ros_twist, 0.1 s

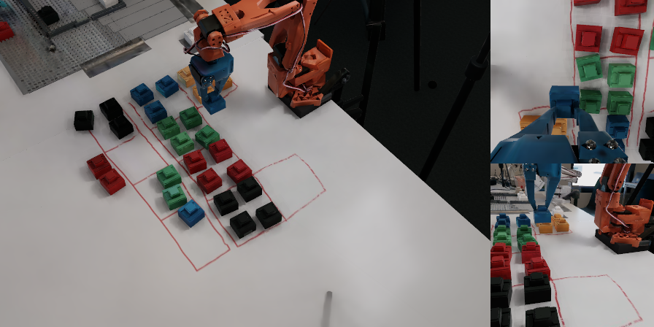R 168 -39 84, -2 -2 -100, 100 -8 -2, 15. Camera 533 525 838, -36 -45 -82, -79 61 1

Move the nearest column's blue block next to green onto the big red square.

twist: {linear: {x: -0.037, y: 0.136, z: -0.007}, angular: {x: 0.00, y: 0.00, z: 0.00}}
gripper: {position: 0.000}
